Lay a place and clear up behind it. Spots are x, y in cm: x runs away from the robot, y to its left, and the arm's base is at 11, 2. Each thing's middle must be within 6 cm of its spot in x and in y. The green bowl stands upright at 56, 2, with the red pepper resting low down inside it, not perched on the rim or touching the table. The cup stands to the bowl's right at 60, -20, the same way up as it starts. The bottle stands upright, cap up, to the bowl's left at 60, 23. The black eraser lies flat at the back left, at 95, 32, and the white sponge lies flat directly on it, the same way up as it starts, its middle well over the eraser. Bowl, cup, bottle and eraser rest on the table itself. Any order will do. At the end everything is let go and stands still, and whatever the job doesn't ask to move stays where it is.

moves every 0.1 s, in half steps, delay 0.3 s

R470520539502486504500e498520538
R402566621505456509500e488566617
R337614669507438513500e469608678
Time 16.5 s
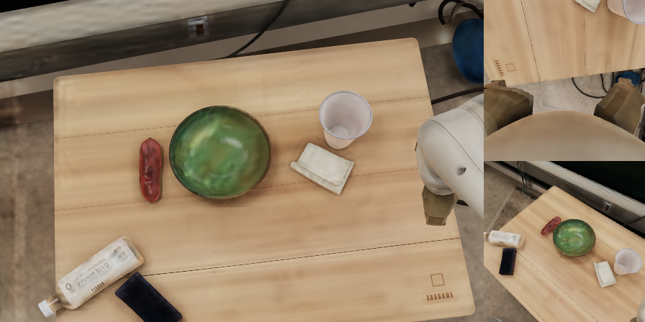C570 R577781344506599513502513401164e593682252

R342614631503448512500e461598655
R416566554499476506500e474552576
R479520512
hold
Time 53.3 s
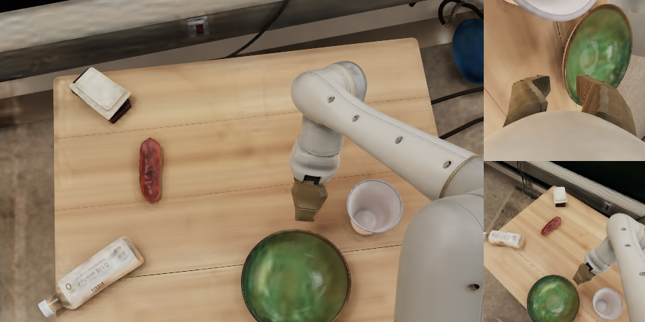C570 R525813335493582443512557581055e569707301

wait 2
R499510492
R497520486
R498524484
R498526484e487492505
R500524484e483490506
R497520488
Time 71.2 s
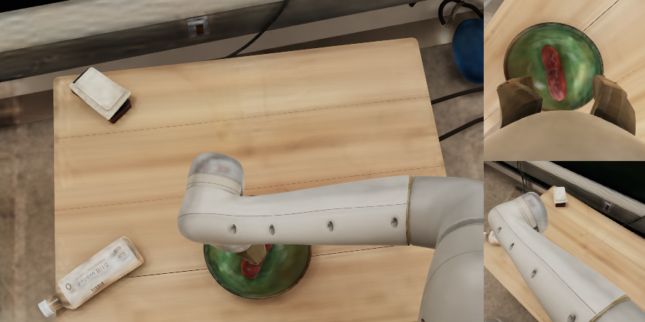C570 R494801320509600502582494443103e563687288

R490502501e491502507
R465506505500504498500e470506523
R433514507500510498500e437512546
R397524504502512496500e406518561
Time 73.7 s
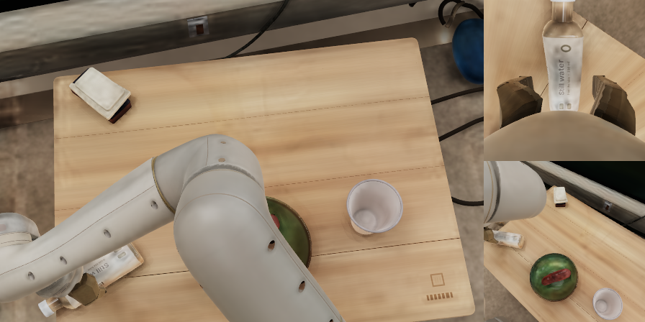C570 R424816308516598512559500419103e490698307

R502532500
R502532498
R502532498
R502522500
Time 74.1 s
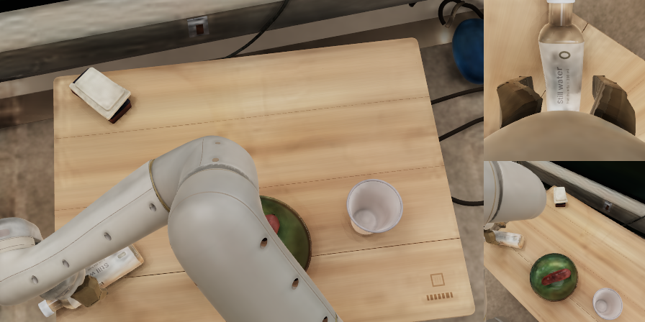C570 R424822308516598512559501419103e488701308

R502514500
R500512500
R500508500500502500460
R500504500500502500460
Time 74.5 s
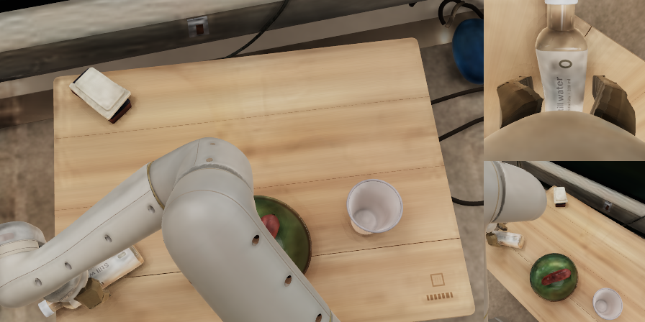C570 R424827308516598512559500419103e487704309

R500500500500500500460
R500500500500500500460
R500500502500500500460
R500500502500500500460
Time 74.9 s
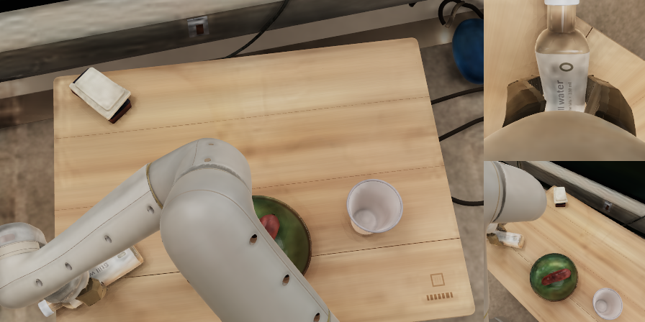C570 R424828308517598512558500419070e486705310

R500500500500500500460
R500466500
R500432500
R511400511492500501490
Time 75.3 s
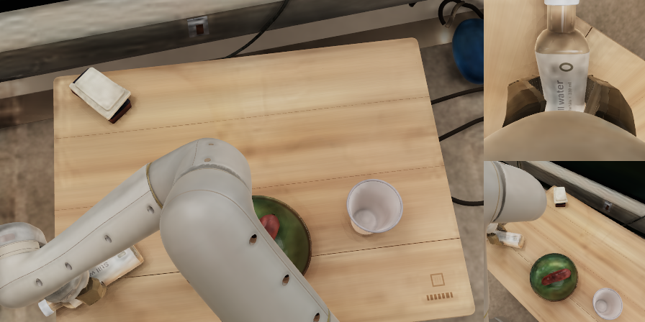C570 R424828308517598512558500419069e487704309

R524388520482502500490
R531384529476504500490
R531384527472504501490
R531386527471504505490
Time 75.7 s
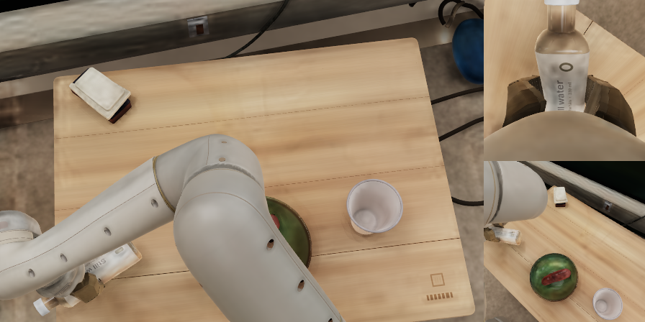C570 R426814308518598507559494420069e492698307

R533386527471504507490e554458481
R534398525473504507490e546460482
R531406529475504508490
R520448518485502507490
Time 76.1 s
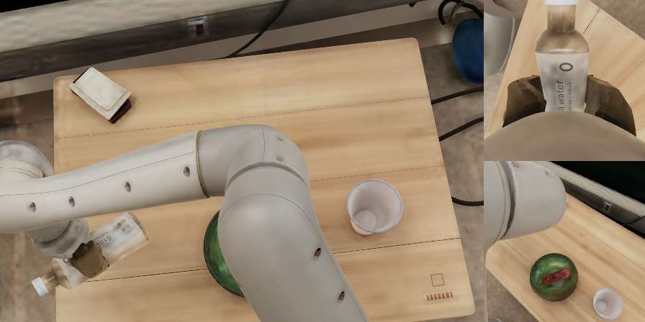C570 R432791312517597484559477423069e505692306

R509488511
hold
hold
hold
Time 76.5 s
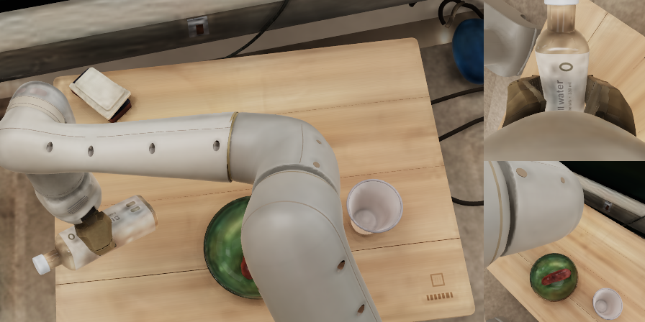C570 R436777316513595470559469426069e511687304

R504504498496500502490e504506504
R509520495485498507490e515520514
R513544491472498515490e528544527
R519564490463500525490e547566537
R527572493457502532490e564586542
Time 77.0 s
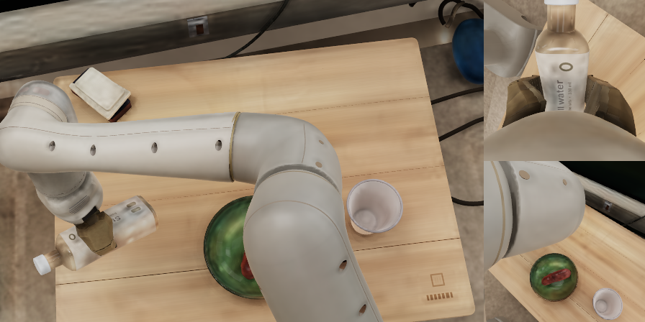C570 R437777315511594468560468427069e513689305

R531574495452506541490e582602542
R528570499451512551490e599616536
R531562509452518558490e612624527
R532550523458526562490e619628512
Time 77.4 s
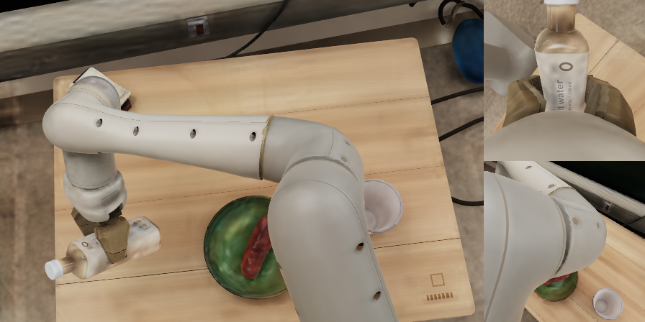C570 R439788312493582444570464439069e523702311

R535540536466534563490e623626498
R538530544472536560490e618620483
R541524548479538552490e607610474
R539520548486536545490e589594471
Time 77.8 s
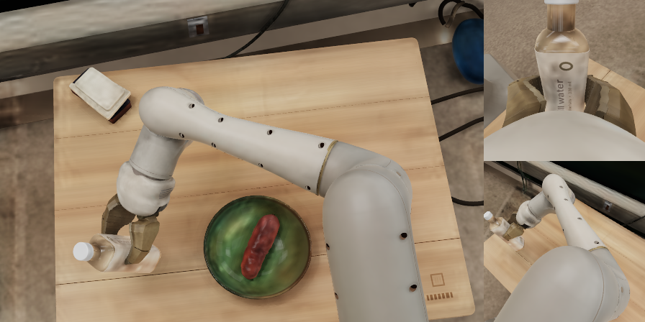C570 R442798314454550426577480439069e543725316

R536514540491528533490e567570472
R524508524492518517490e540544482
R511504511495508508490e517520492
R504500504
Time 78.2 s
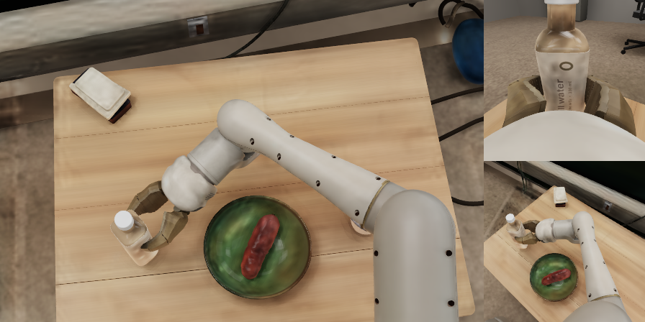C570 R448801323425518436564498424069e562744312

hold
hold
hold
R502514502
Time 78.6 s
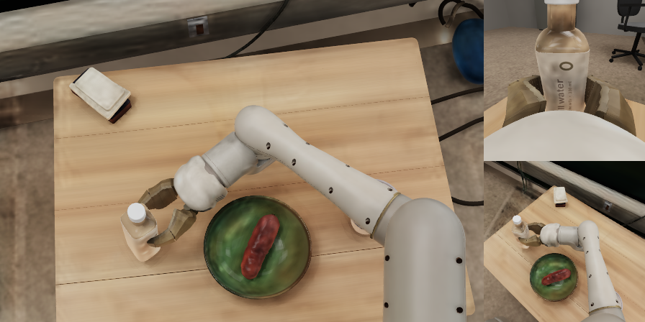C570 R450801325421512440560500420069e566749310

R502526500
R498530498
R496530498
R498522498
R498516496
R498512498
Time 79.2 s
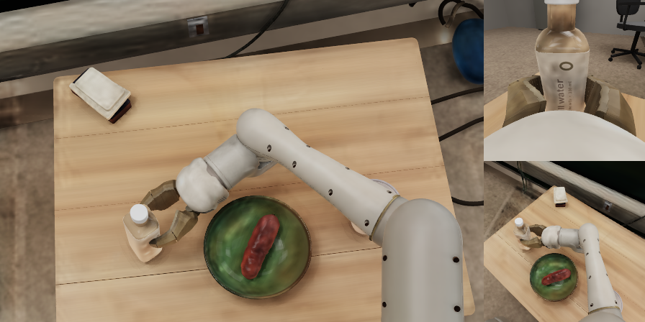C570 R450806325420512441560500420069e566752310

R498508498500498498536
R498504498502498498536
R498502498502500500528
R498500500500500500508
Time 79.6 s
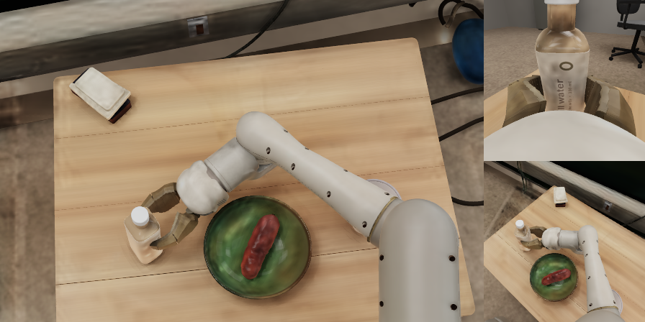C570 R450809325421512441560499420072e565754310

hold
hold
hold
R517474514
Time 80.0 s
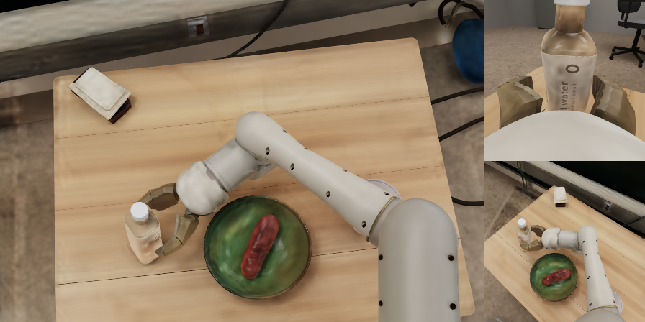C570 R450809325421513440560500420103e565754310

R535448528
R554426543
R563418550
R546408521
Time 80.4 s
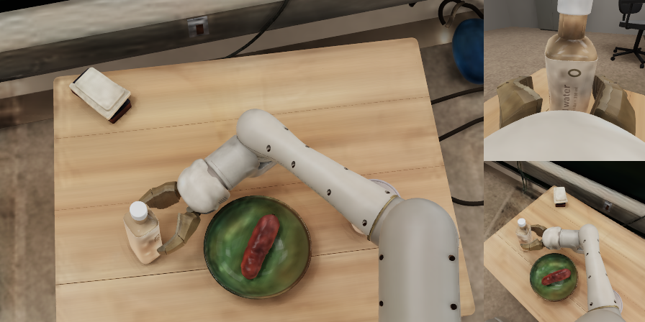C570 R452806326421512440561499421103e565752310

R527404487
R523398472
R525398472
R517438486
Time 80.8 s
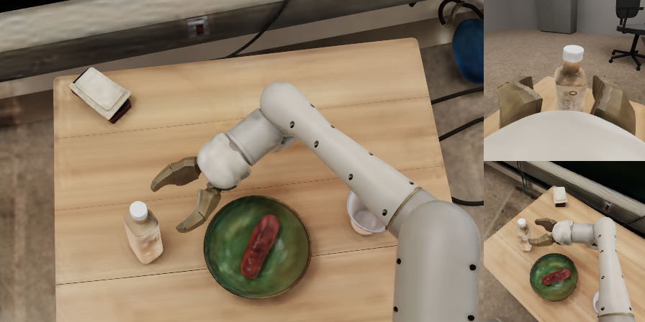C570 R461789331421512440561499420103e570742307

R510480499
hold
hold
hold
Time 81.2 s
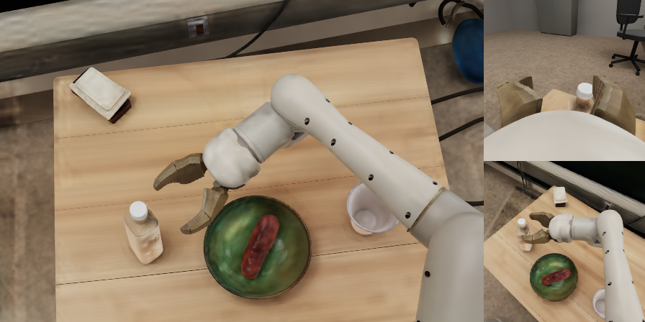C570 R465774327421513440560499420103e576732301

hold
hold
hold
hold
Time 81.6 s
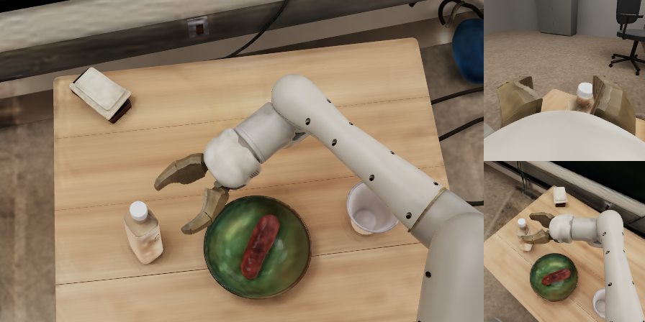C570 R465774327421513440560499420103e576732301

hold
hold
hold
hold
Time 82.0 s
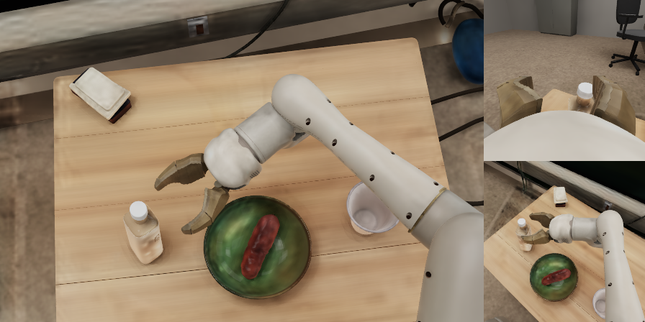C570 R465774327421513440560499420103e577732301

hold
hold
hold
hold
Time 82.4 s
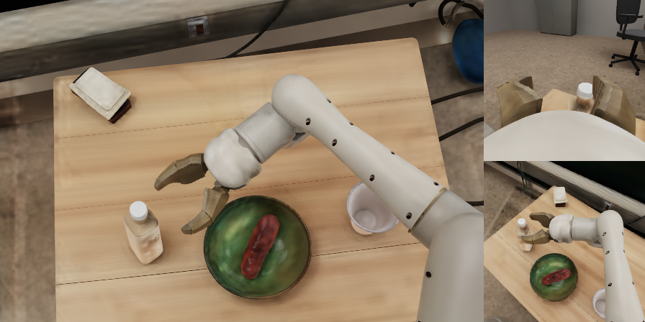C570 R465774327421513440560499420103e577732301

done
